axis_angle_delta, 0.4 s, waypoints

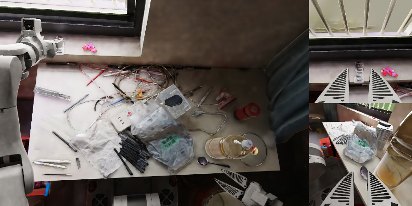R 201 -353 104, 50 61 -61, 83 -54 14, 39. L 765 344 206, 63 -2 -77, -4 -100 0, 59. Camera 300 69 1020, 24 -15 -96, -4 -99 15

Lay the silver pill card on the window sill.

right position: 0.0 0.0 0.0; rotation: 0.26 0.24 -0.94 0.1; gripper: 4.0
left position: -0.2 0.0 -0.1; rotation: -0.12 0.97 -0.23 0.2; gripper: 6.0
